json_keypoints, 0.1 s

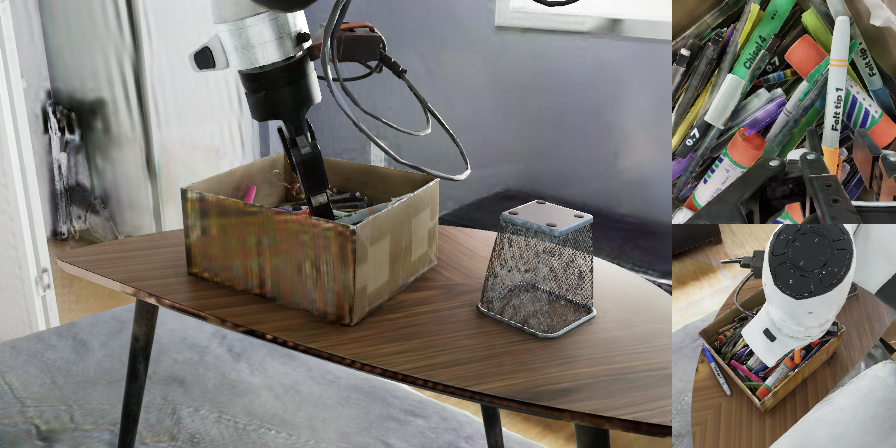R 658 108 96, -21 -19 -96, -71 71 2, 28. Camera 179 780 381, 53 -78 -35, -83 -56 0
{"arm": {"points": [682.7, 130.7, 211.3, 674.5, 91.4, 95.7, 640.7, 125.2, 96.5]}}

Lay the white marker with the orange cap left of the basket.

{"arm": {"points": [675.1, 126.5, 202.3, 670.0, 86.9, 86.5, 635.8, 121.7, 86.4]}}
